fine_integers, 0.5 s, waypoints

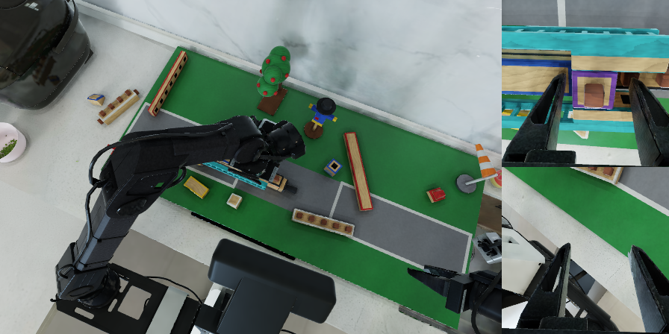R 251 -304 204, 14 57 -81, 37 -79 -49, 49. L 362 78 101, 21 4 -98, -4 -100 -5, 49. Camera 179 19 740, 27 10 -96, 35 -94 0
25148,-30385,20367,-25057,-4300,-3367,4859,36238,7751,10063,-30798,720,-3267,4878

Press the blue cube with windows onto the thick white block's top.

28446,-28750,19017,-25977,-3177,-4596,4962,34580,9113,16025,-30941,821,-3399,4938
